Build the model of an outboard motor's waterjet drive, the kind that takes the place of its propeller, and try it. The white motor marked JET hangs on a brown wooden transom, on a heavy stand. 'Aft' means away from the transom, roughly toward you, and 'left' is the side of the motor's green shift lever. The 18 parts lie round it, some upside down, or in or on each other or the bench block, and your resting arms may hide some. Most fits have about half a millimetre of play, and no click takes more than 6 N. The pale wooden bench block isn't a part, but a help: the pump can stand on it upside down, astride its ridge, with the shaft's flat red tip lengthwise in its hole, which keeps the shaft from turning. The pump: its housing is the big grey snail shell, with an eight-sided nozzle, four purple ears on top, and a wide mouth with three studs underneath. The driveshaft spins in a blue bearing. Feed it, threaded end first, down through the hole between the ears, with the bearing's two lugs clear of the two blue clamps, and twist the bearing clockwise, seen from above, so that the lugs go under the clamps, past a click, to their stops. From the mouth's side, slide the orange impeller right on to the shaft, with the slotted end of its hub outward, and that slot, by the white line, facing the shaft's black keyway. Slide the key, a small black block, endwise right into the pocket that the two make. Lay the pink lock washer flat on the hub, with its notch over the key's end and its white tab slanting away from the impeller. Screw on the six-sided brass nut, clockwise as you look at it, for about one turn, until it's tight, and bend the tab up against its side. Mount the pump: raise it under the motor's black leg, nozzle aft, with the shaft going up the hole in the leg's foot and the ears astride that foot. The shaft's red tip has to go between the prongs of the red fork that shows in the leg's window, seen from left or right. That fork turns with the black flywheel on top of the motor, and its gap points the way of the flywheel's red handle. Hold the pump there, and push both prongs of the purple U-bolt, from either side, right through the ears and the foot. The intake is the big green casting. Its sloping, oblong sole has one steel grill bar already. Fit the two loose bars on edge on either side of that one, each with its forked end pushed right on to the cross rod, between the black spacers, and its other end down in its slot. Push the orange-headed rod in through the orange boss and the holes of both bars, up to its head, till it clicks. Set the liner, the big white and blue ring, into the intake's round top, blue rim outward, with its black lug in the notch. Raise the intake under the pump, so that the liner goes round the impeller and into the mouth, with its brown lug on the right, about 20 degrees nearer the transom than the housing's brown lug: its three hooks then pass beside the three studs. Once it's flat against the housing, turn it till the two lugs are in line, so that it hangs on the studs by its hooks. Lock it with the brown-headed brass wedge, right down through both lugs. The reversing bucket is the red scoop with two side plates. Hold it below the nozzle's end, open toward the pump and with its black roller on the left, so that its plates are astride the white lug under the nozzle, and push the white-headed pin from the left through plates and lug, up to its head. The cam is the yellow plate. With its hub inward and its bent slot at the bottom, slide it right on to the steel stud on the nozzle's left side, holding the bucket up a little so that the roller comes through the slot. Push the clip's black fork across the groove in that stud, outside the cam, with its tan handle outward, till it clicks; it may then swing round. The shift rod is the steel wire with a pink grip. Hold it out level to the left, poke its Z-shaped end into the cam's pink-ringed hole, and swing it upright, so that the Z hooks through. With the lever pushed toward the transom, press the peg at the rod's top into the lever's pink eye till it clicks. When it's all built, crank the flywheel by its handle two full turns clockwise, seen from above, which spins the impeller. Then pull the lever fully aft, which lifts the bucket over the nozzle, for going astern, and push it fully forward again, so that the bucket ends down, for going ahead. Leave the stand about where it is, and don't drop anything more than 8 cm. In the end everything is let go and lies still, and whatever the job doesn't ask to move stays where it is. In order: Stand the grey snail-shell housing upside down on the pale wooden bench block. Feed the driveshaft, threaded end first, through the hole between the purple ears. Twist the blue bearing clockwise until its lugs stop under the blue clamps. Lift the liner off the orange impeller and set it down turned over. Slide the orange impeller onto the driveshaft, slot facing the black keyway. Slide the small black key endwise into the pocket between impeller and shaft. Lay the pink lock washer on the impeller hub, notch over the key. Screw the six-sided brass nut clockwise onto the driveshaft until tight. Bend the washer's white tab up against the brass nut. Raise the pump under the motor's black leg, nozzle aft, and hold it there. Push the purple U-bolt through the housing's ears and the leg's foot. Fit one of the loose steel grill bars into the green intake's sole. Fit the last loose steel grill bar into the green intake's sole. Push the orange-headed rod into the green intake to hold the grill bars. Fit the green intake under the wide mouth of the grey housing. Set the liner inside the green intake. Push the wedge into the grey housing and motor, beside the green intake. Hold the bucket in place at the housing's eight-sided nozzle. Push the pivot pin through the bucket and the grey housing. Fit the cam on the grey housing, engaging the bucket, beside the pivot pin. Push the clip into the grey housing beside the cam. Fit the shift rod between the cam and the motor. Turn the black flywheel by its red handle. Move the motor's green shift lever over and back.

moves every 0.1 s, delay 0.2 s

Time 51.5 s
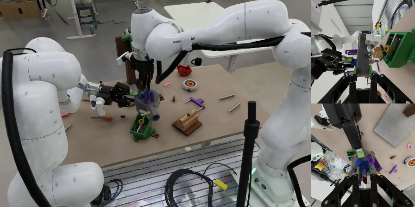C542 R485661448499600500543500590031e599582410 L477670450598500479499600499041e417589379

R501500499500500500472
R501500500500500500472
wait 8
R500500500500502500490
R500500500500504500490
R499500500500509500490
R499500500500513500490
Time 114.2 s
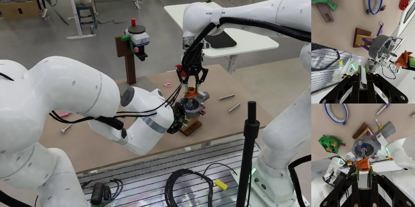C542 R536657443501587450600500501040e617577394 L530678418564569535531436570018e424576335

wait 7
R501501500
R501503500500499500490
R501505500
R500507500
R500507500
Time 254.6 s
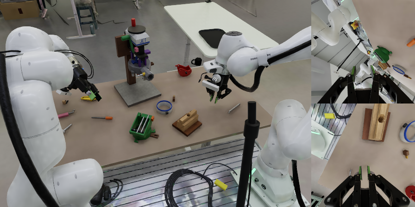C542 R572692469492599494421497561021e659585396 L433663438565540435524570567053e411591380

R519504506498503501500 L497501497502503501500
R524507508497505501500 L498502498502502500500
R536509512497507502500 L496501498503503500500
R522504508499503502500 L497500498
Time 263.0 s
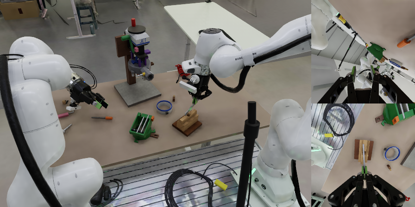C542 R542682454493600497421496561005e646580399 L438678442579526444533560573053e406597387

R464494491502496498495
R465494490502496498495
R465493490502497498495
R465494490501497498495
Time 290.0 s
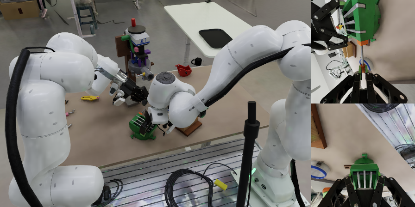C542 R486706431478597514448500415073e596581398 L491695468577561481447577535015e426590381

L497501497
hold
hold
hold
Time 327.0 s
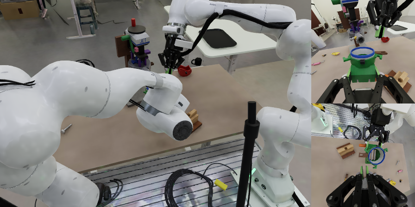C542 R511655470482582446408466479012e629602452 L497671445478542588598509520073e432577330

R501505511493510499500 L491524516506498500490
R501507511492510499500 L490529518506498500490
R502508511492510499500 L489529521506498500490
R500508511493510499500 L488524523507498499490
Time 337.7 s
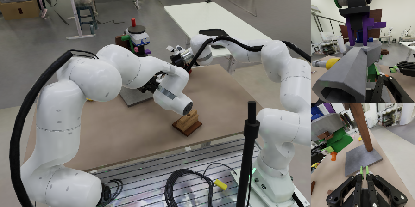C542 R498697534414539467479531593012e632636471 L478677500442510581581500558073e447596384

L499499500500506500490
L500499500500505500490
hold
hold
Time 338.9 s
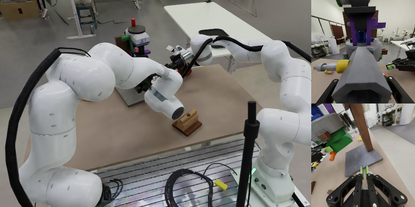C542 R498697534414539467479531593012e632636471 L477677500452510587588500548073e444592380

L500499501500500500512
L498505498499499499505
L497508498
L496507498
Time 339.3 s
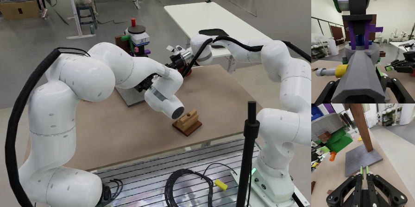C542 R498697534414539467479531593012e632636471 L478675500453508588588499547085e444592379

L496507498
L497507498
L497507498
L497506498
L497506498
R504499494499502498500 L499506495
R508498489497504496500 L501506491
R516496478496508493500 L504505484
R521494472495510491500 L505504479
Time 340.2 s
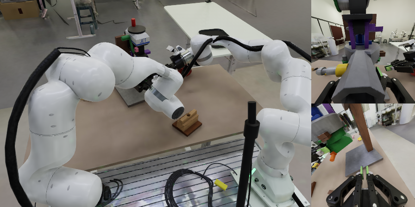C542 R499697533414540468481533593012e633634470 L479675500454508588588499547085e444591379

R517496477497508493500 L503504484
R516496478497508493506 L503505484
R517498478494510491506 L504506481
R517499478496508492500 L504505481
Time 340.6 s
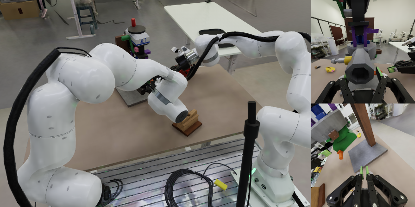C542 R506695524416548475495539592013e641621463 L482674494454508588589499546085e445590376

R517495477496509491500e507468476 L504504480
R518498476493512490500 L503506480497498499500
R522501470493513487500 L500508474493499497500
R521497472494513487500 L495508471490499496500
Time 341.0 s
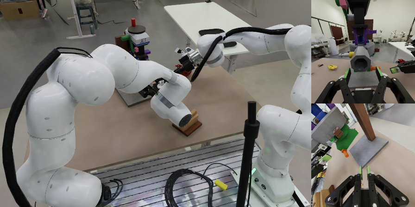C542 R512694516419556482513546588019e643609455 L485674487454508588588499547085e446588373

R518497476494513488506 L483511473486500495500
R518500477493513488506 L478515474483501494500
R516502479493513488507 L475514475482501493500
R514501481493513487500 L475510475483500493500
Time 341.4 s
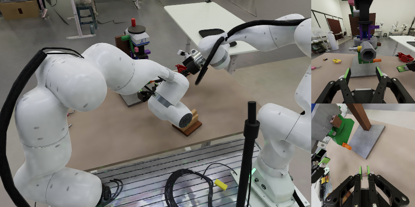C542 R520693505428569490537550579022e640594440 L483676477456523587589501545085e443583363

R512502482493513487500 L481508481488500495500
R513502484493513487500 L486508486492500497500
R510503486493513488500 L493508493496499498500
R509504487493513488500e471490470 L496507497497498499500
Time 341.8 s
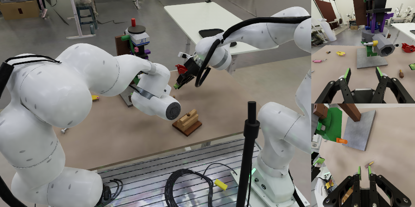C542 R525693498441580495560548564027e629583424 L476678469461542582590502543085e438578348

R507504490493513488505 L498505499
R507505492493512487505 L498506498
R505506494493512487500 L498506498
R502506495493513487500 L498506498
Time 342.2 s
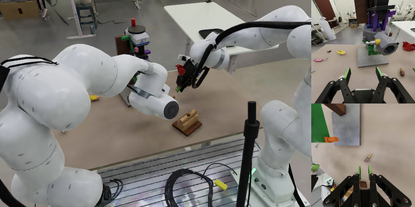C542 R528694492455589496578542547030e617579412 L475678468461544581591503542085e437578346

R500508497493513487500 L498506498
R499507500493513487500 L498506498
R496507502493513488500 L499504499
R495508502493513488500
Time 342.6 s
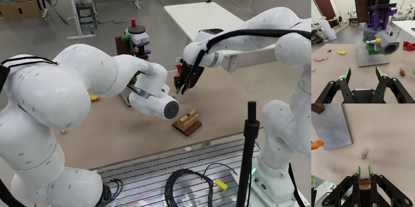C542 R528697490471595494591530527032e606580407 L475679468460545580590503543085e437578346

R494509504492513488500
R493508506493512489500
R493506505496507493500
R495505504497505496500
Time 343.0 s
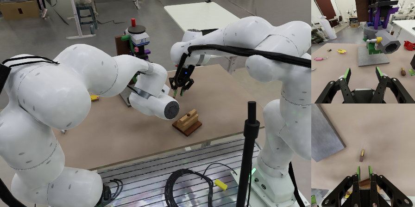C542 R526700491487598488599514507032e586586402 L474680468460545580590503544085e437578347

R496504504496506497500
R496505506496506495500
R494506505497505495500
R495504502498503497500
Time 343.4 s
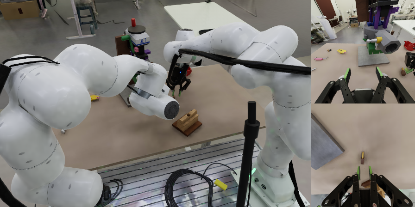C542 R524702492493598484600507498032e578591403 L474680468460545580590503544085e437578347

R497503503498503497500
R498504504498504497500
R497504504499503497500
R498503502
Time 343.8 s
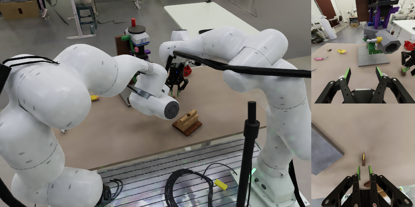C542 R523703493498598481600501493032e573595404 L474680468460545580590503544085e437578347

hold
hold
hold
hold
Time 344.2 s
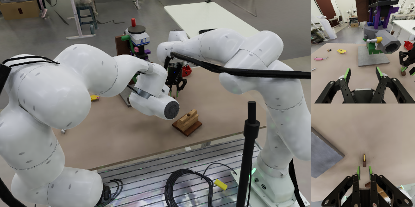C542 R522704494500598481600499491032e571597405 L474680468460545580590503544085e437578347

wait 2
R501503500
R501505500500499500500
R500508500
R499509500500498501500
R500510500
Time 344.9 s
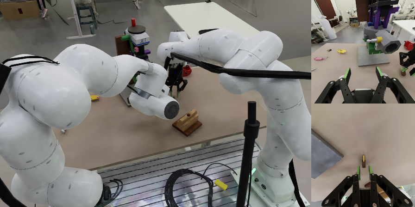C542 R522705494500598480600499491032e570597405 L474680468460545580590503544085e437578347

R501506500
R500505500
R499506499
R499508500
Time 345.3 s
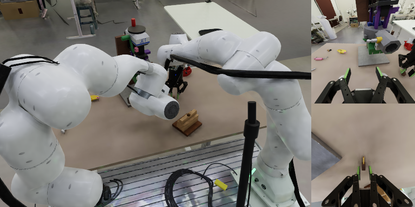C542 R523708493499598480600499493032e569598405 L474680468460545580590503544085e437578347

R499506500
R499503500
hold
hold
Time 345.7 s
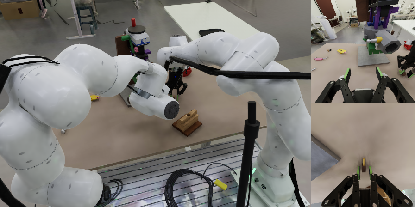C542 R523710493499598480600499493032e569599405 L474680468460545580590503544085e437578347

R499501501500499500468
R499501501500499500468
R500500501500500500471
R500500501500500500481
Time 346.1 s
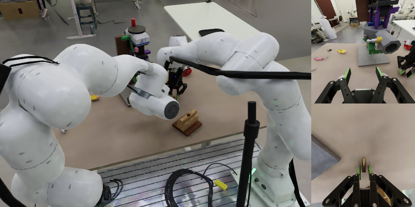C542 R523711493499598480600499494024e569599405 L474680468460545580590503544085e437578347

R500500500500500500486
R499500500500500500486
R500500500500500500487
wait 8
R500496500
R500493500
R498482501499501501490
R497473501497502501490
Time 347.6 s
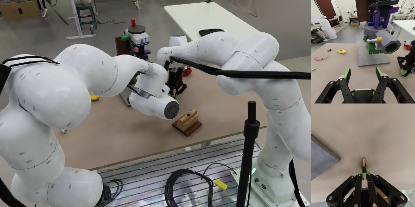C542 R522710493499598480600500494013e569598406 L474680468460545580590503544085e437578347

R494463503492505504490
R492459506489507506490
R489460509487508508490
R487462508487509508490
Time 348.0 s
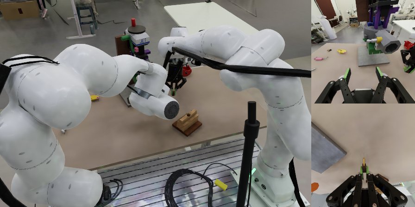C542 R520699494493596474599504488013e572596408 L474680468460545580590503544085e437578347

R485465506487509508490e508503526
R486467508487509508490e508505526
R486468508486509509490
R486469508486508509490
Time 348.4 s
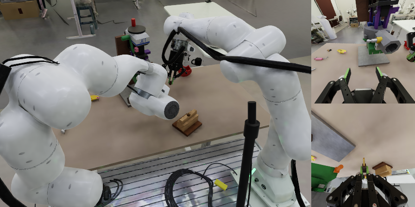C542 R516683497478588458596512474013e576597418 L474680468460545580590503544085e437578347

R486473508487508508490
R485474508487508508490
R486475507487509508490
R487477508486509508490
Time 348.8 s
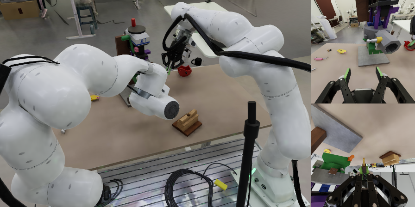C542 R510670500461575446589517459013e579599428 L474680468460545580590503544085e437578347

R486479508487508508490
R485481508487508509490
R485482508487509509490
R487484508486509509490
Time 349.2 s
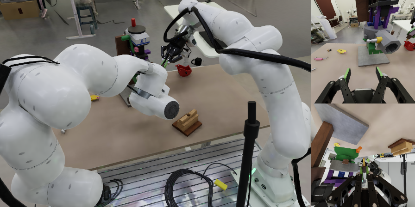C542 R505661503445558440581518444013e581602435 L474680468460545580590503544085e437578347

R488487508486508509490
R487489508487508509490
R486491508487509508490
R486491507487509508490
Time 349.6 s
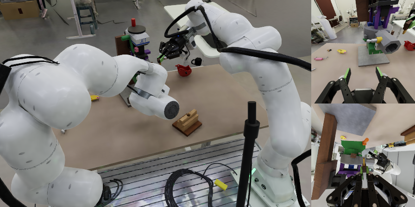C542 R500654507431538438570515430013e583604439 L474680468460545580590503544085e437578347

R487493507488509508490
R489496507489507508490e505500504
R492497505492506506490e505500504
R494498505493505505490
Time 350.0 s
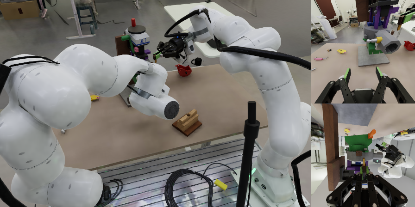C542 R494651510420519443559509420013e583605441 L474680468460545580590503544085e437578347

R494498504493505504490
R492499503493504504490
R494500504495503504490
R496500504496503503490
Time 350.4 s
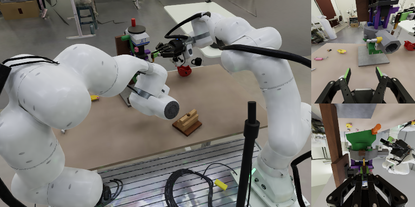C542 R492650512415507447553504415013e585605442 L474680468460545580590503544085e437578347

R496501504495503503490
R496500501497502502490
R498500500
hold
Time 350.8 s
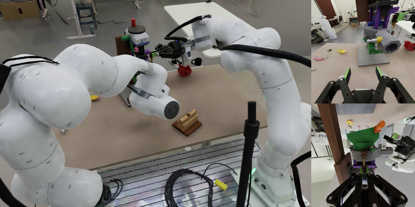C542 R490650513413500451549500413013e584606442 L474680468460545580590503544085e437578347

hold
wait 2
R500502500
R500502500
R501503499499500501490
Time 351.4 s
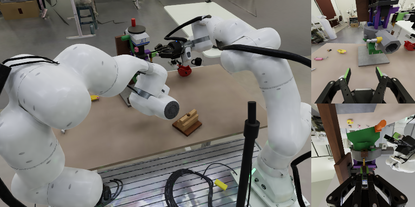C542 R490650514413500451549500413013e584606442 L474680468460545580590503544085e437578347

R501503499
R501503499499500502490
R500501500
hold
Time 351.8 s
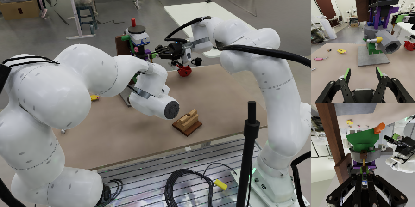C542 R490652513413499451549500413013e584606442 L474680468460545580590503544085e437578347

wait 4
R500501500
hold
R500503500
R500505500
R500506500
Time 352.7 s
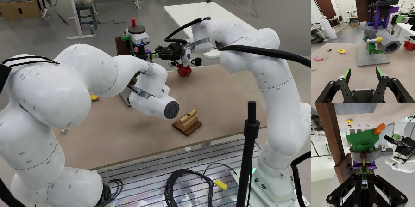C542 R490652513413498451549500413013e584607443 L474680468460545580590503544085e437578347

R500507500
R500507500
R500508500
R500505500
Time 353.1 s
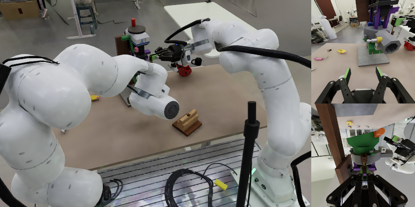C542 R490655513413498451549500413013e583608443 L474680468460545580590503544085e437578347

R500505500
R500506500
R500506500
R500505500
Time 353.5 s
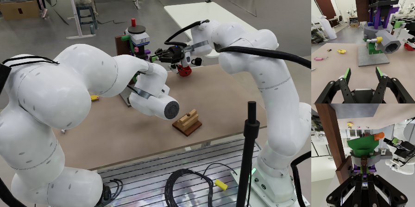C542 R490657513413498451549500413013e583609444 L474680468460545580590503544085e437578347

R500502500
R500502500
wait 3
R501501500501500499514
R501501500501500499508
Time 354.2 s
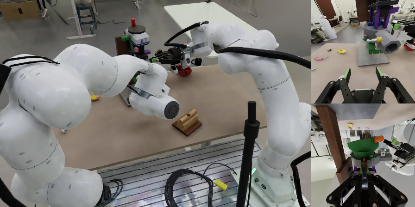C542 R490659513413498451549500413013e583609444 L474680468460545580590503544085e437578347

R501501500501500499508
hold
hold
hold
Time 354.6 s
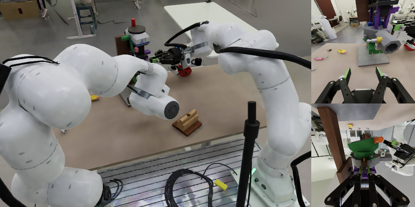C542 R490659513413499451549500413021e583609444 L474680468460545580590503544085e437578346

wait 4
R503500502 L493495499
R507500504 L487491498
R513500507 L477484495500500499493
R517501508 L472481492500500499493
R515501508 L474482492500500500495
R517504510500500499507 L475484492499500500494
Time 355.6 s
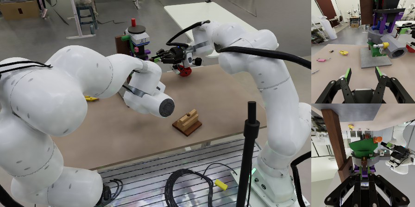C542 R493659515412499452548500412021e584609445 L468675467460545580590502544080e436577340

R520506513501500497507 L474484493499500500494
R523506515501500497505 L470482493
R525506517501501496509 L470483491500501500495
R525510517501501495510 L470485490500501500495
